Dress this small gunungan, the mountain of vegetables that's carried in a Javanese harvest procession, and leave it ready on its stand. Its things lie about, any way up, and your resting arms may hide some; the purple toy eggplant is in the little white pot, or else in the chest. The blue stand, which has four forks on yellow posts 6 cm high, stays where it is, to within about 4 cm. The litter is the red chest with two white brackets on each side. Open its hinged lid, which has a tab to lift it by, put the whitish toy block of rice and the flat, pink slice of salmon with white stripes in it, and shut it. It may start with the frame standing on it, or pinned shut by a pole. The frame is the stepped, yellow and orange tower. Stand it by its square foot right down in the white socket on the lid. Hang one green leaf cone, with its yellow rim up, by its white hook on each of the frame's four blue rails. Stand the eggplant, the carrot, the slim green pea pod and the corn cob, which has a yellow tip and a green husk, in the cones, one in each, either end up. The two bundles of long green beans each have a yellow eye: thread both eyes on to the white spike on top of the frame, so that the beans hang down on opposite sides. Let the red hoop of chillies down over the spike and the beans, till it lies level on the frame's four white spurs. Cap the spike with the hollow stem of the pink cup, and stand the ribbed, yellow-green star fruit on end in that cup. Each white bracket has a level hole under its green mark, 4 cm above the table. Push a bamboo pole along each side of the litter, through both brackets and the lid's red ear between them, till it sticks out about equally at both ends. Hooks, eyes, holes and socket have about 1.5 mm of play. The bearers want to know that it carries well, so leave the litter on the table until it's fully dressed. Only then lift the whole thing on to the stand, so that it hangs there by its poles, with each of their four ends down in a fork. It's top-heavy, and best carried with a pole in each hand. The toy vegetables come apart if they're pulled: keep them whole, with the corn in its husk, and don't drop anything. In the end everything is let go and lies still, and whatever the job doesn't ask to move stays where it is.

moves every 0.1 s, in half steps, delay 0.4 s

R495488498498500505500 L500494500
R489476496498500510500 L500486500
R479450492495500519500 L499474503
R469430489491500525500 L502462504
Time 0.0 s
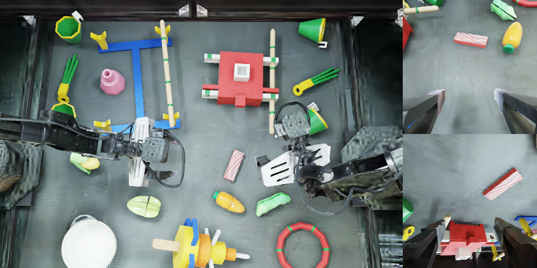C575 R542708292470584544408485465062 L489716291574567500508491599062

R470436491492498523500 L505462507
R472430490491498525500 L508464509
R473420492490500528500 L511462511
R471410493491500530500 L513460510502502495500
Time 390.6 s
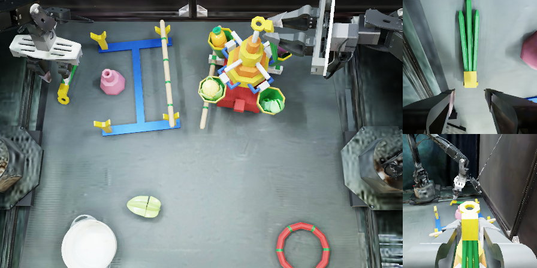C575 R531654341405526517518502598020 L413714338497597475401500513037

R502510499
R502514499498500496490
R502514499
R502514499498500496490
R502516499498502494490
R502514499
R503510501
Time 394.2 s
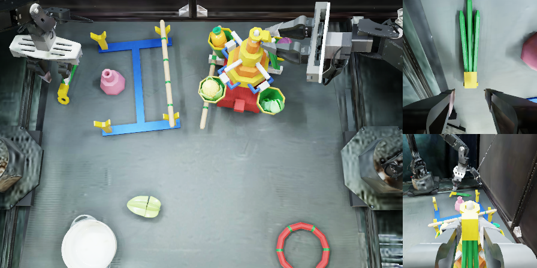C575 R531662341406530517519502598020 L413714338497597474401500512037

R500510500
R499512498
R499512498
R499512498
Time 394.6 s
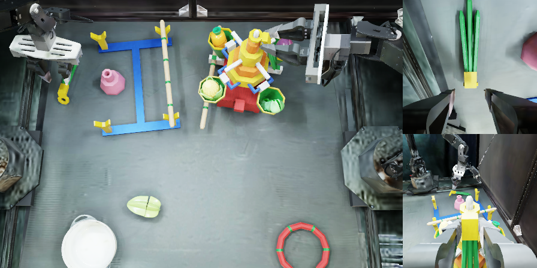C575 R532664341407531518520502598020 L413714338497597474401500512037

R499510498
R499506498
hold
hold
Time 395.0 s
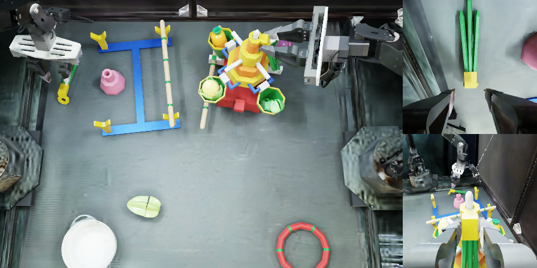C575 R531666341407531518520502598020 L413714338497597474401500512037

hold
hold
R499500498500500500514 L499506498
R499500498500500500510 L501512497
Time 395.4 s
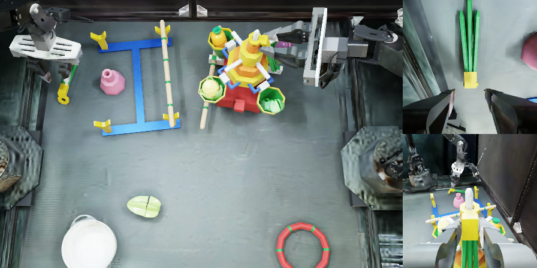C575 R531667341407531518520502598020 L413714338497597474401500512037

R499500498500500500508 L499528492
L499540487
R503498497 L500546485
R506496498 L500546485
R518492497 L501536487
R528488494 L502524488
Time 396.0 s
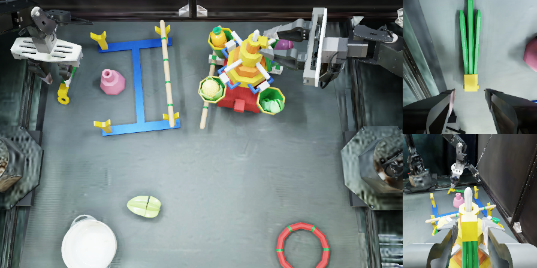C575 R532667341407531519520502598029 L413718337497597475401500511037

R525490498 L502512490
R523492497 L503506492
R522492495 L504504494
R523492497 L504502494
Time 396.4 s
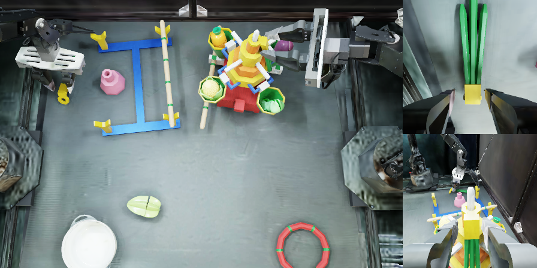C575 R534666340407531518519501598029 L412724336497597475401500510037

R521494498 L503502497
R517496499 L502500495
R511498500 L502500495
R511496500 L501500497
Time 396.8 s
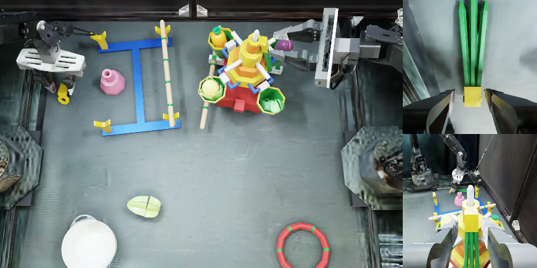C575 R537665340407531518519501598029 L413725335497597475401500511037

R512496497
R515496500
R513498499
R507498501
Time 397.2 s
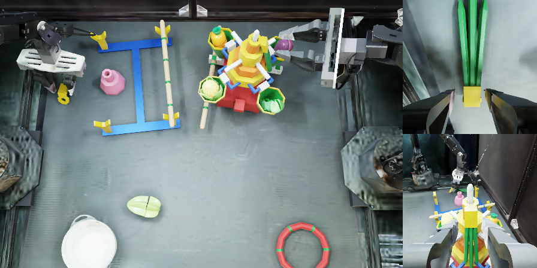C575 R539664339407531518519501598029 L413725335497597475401500511037

R504498500
hold
hold
hold
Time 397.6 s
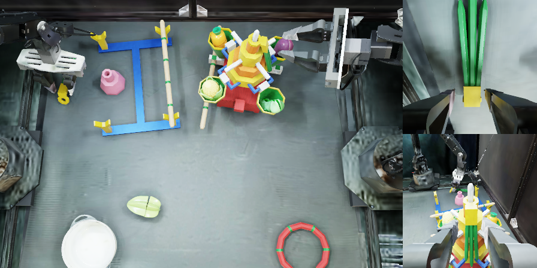C575 R541664339407531518519501598029 L413725335497597475401500511037

hold
hold
hold
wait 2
L500500500500500500463
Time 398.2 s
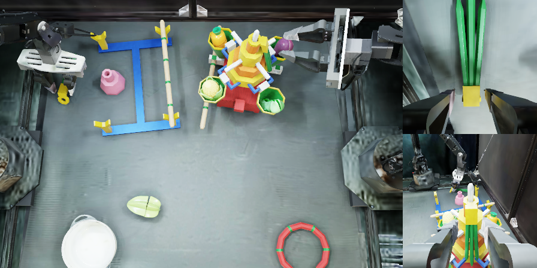C575 R541664339407531518520501598029 L413725335497597474401500511037

L500500500500500500463
L500500500500500500478
L500500500500500500482
L500500500500500500482
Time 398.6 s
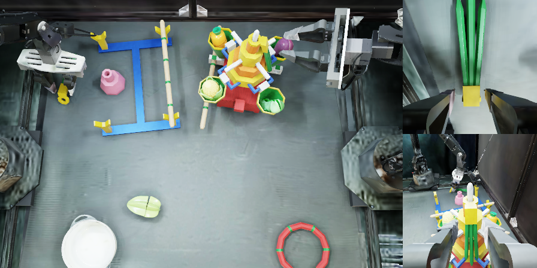C575 R541664339407531518520501598029 L413725335497597474401500511022

L500500500500500500482
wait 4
L500480500
L500460500
L501444502
L505436511
L506454513
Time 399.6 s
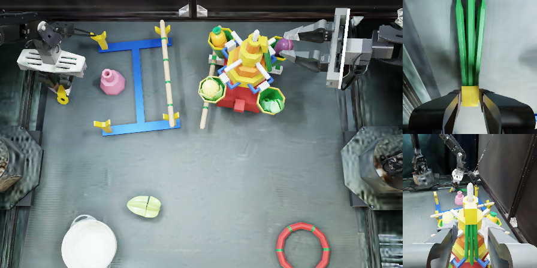C575 R541664339407531518520501598029 L413724335497596474401500511019

L506474515506498498490
L507486512
L508488514506498498490
L506488515506498498490
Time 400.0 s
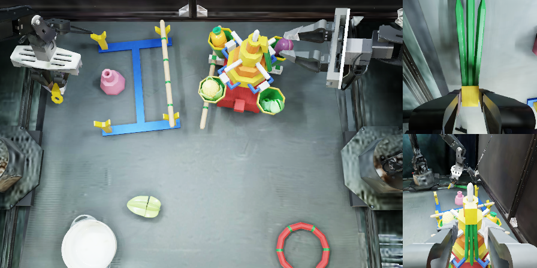C575 R541664339407531518520501598029 L412717333496596472401500513018

L508490514506498498490
L508490514506498498490
L508490514506498498490
L508490514506498498490
L508490514506498498490
L508490514506498498490
L508490514506498498490
L505492511
L502494506
L502498504
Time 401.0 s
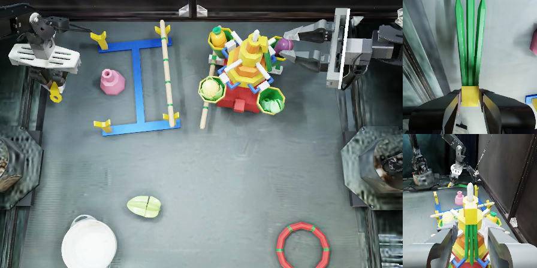C575 R541664339407531518520501598029 L412716334496596472401500512019

hold
hold
R505502472506486493500 L508494499499494498490
R512502442510472487500 L517488493499490498490
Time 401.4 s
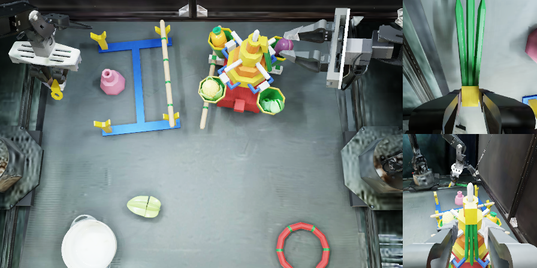C575 R541664339407531518520501598029 L413715335497596474401500512019

R504508433513464484500 L536474487496482495490
R491514439514462483500 L552464480492476492490
R479514446515462485500 L563458479491470489490
R472514449513462486500 L567454480490470487490
R475510461511470489500 L558460484491476489490
R474512459511472491500 L560460487491478489490
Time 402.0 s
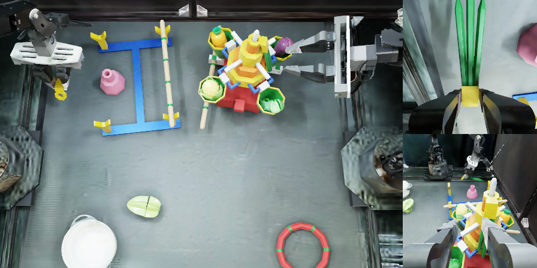C575 R542665330407538505504496600029 L417712333501596472400502503019

R470514456512470493500 L566458491490476487490
R470512456510470493500 L567458493492476486490
R473512453510472493500 L567456495489478485490
R476514449509472492500 L571454498489478485490
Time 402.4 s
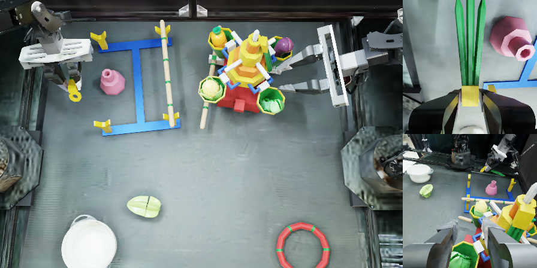C575 R538669320412546488482491598029 L429705330513594467402508483019

R476516445512470493500 L571454498489478485490
R480516443510470493500 L573456497489478485490
R483516440510470493500 L574456499487478484490
R484516437510470493500 L574454501487480484490
